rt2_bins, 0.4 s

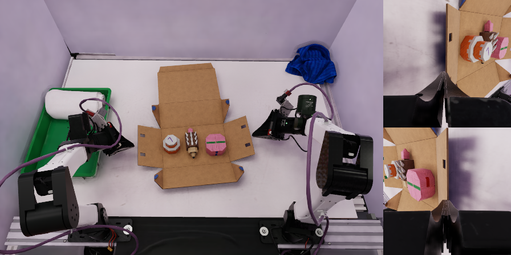R 333 -219 69, 42 69 -58, 8 -67 -74, 0. L 284 235 69, 58 -55 -60, 8 -70 71, 0. Camera -178 9 943, 52 1 -85, 1 -100 0

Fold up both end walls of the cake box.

0 128 128 128 128 129 128 255 127 128 128 128 128 128 255
